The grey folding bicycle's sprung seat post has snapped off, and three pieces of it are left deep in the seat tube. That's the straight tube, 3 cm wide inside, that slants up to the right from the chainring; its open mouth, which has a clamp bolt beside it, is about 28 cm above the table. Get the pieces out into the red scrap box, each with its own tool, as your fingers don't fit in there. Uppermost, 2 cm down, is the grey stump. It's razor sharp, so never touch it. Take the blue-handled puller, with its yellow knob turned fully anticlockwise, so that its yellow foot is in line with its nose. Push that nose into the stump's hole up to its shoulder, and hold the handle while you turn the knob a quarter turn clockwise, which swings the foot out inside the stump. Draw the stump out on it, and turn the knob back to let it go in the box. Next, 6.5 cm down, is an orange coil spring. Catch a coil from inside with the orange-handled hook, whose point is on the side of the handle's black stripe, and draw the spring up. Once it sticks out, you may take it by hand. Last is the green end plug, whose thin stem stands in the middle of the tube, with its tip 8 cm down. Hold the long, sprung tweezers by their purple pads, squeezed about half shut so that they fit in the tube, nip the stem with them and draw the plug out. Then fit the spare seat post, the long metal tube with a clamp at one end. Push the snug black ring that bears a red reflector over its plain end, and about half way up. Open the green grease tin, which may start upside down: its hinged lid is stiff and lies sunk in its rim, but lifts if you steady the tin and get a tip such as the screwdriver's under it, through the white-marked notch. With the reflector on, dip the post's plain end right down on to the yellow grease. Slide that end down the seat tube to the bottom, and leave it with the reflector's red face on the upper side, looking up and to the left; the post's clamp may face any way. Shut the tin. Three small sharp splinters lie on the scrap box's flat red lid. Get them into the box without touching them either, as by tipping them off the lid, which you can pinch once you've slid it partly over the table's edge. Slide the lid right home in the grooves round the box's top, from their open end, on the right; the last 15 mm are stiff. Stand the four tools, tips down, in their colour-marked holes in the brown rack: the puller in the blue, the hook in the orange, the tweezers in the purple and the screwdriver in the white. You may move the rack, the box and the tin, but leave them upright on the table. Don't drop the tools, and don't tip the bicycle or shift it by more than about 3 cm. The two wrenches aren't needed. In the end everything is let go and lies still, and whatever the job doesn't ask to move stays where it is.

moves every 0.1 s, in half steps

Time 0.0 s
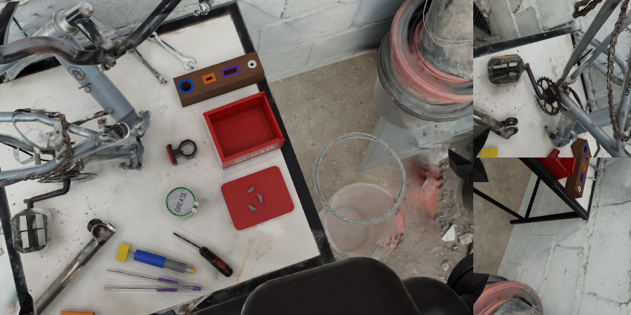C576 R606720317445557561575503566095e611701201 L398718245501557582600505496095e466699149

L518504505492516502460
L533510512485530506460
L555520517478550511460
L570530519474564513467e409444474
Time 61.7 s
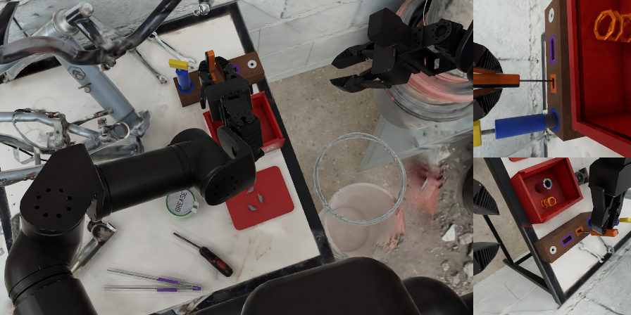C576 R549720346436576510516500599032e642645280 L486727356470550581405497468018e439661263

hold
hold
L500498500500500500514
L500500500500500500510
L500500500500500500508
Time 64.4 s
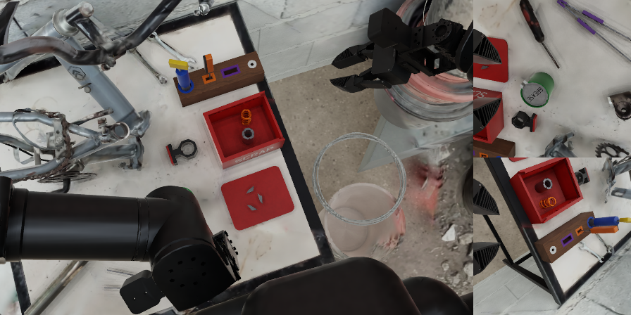C576 R549720346436576510516500599032e642645280 L483720271491593537453463580041e423623252

L454576387461554540500
L453584388457552540500
L453592400452548532500
L453598412448546528500
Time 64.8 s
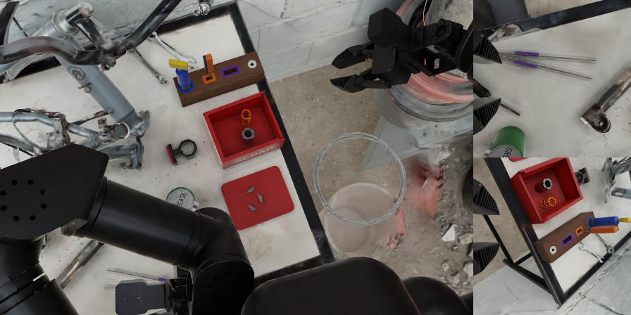C576 R549720346436576510516500599032e642645280 L472739248473596512500488599041e439633265

L464582445465528517500e518602517
L479562472483512506500e496578500
L489532487493502501500
L495510493
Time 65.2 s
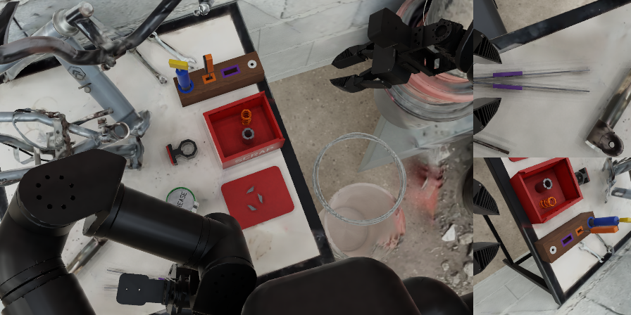C576 R549720346436576510516500599032e642645280 L468749243469595503510500600041e440646266

hold
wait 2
L496518500
L492536502
L488542498
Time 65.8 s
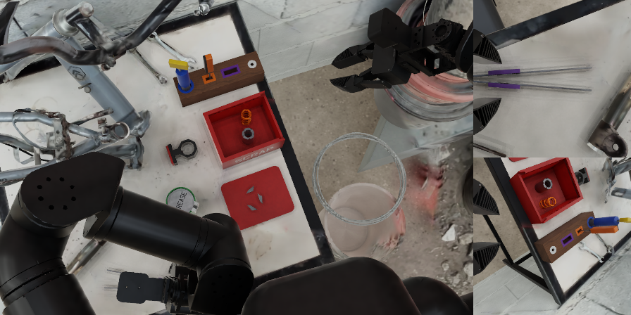C576 R549720346436576510516500599032e642645280 L468752243470595504510499600041e439649266

L488540498
L490532497
L493522496e503500502
L495510497500498500476e506490506
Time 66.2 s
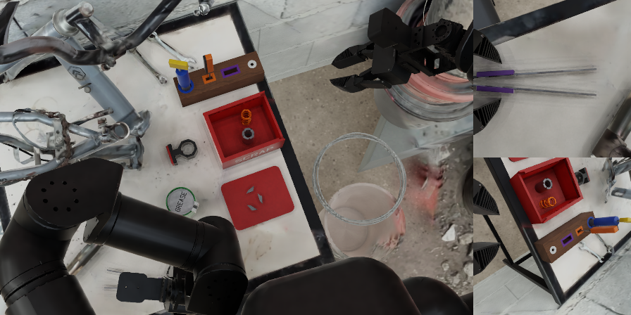C576 R549720346436576510516500599032e642645280 L466759243469595503509500600039e438653265

L497502501502500501476
L500500500500500500481
L501500498498500499493
hold
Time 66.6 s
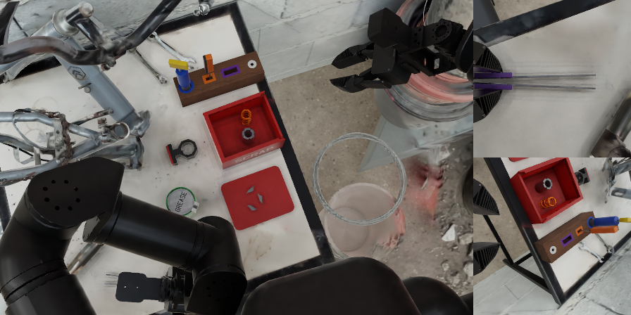C576 R549720346436576510516500599032e642645280 L465759243469595503509500600020e439652265

hold
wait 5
L500470500
L500442500
L491422525509492496500
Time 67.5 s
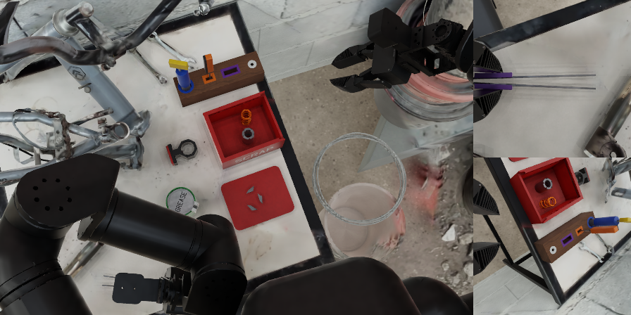C576 R549720346436576510516500599032e642645280 L466754242470595502509501600020e438648265

L480416544516482493500
L477406570520472486500
L481398583521466482500e423386424
L493392595521464482500e444386425
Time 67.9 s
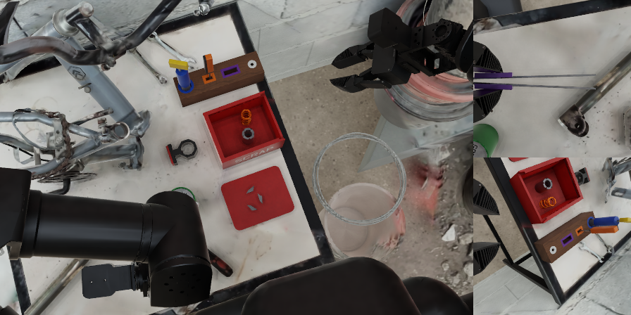C576 R549720346436576510516500599032e642645280 L462734255479597508486489598020e422628253

L502390598519468483500
L519394596515472481500
L530394593514474480500
L544396589513478477500e507434467
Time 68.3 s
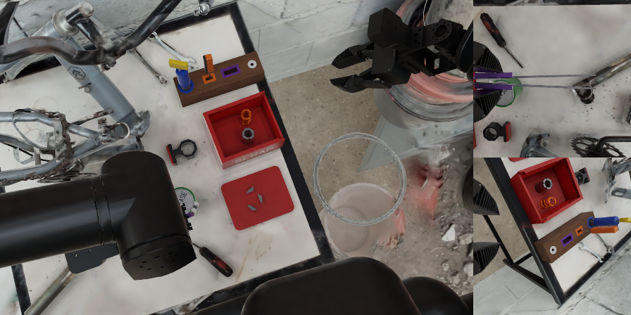C576 R549720346436576510516500599032e642645280 L467713272491599513465485593020e418615243

L552398587511482476500e515434474
L556398584514488476500
L563398579515490474500
L563396572518494469500
